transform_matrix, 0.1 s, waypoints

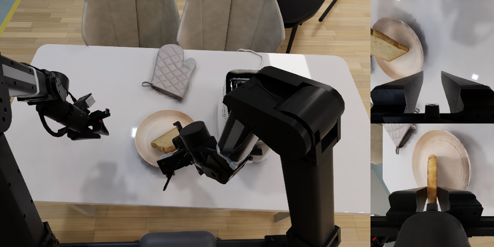R 312 -10 123, 58 37 -73, -62 -39 -69, 17. L 339 221 143, 2 -43 -90, -9 90 -43, 30. Camera -7 4 791, 50 -4 -86, -5 -100 2
right matrix: 0.534 -0.616 0.579 0.312 -0.845 -0.388 0.368 -0.010 -0.002 -0.686 -0.728 0.123; gripper: 0.017
left matrix: -0.996 -0.086 0.024 0.339 -0.088 0.901 -0.426 0.221 0.015 -0.426 -0.904 0.143; gripper: 0.030

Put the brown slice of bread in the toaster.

right matrix: 0.466 -0.668 0.580 0.311 -0.884 -0.329 0.331 -0.011 -0.030 -0.667 -0.744 0.144; gripper: 0.014
left matrix: -0.996 -0.088 0.021 0.339 -0.088 0.901 -0.425 0.220 0.018 -0.426 -0.905 0.143
